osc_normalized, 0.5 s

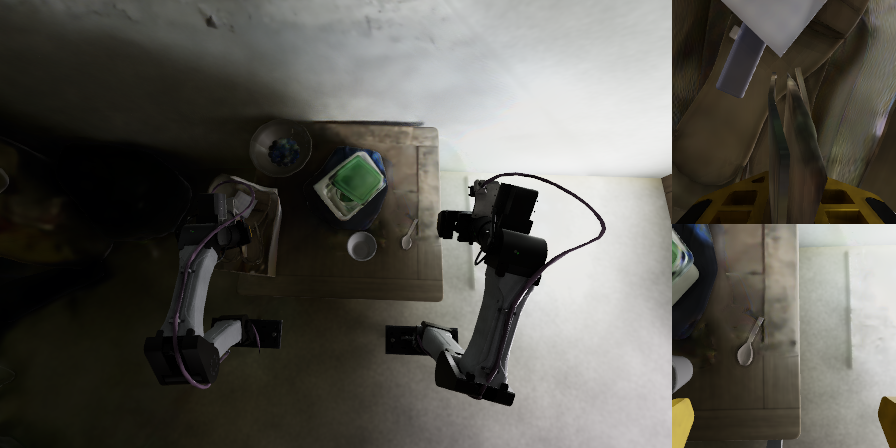R 280 -304 303, 46 0 -89, -1 -100 0, 94. L 270 267 125, 26 -7 -96, 26 -96 14, 12. Camera 59 -27 1050, 26 3 -96, 4 -100 -2

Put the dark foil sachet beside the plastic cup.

[0.000, 0.000, 0.000, 0.000, 0.000, 0.000, -1.00, -0.062, -0.327, -0.038, -0.204, -0.007, -0.040, 1.00]
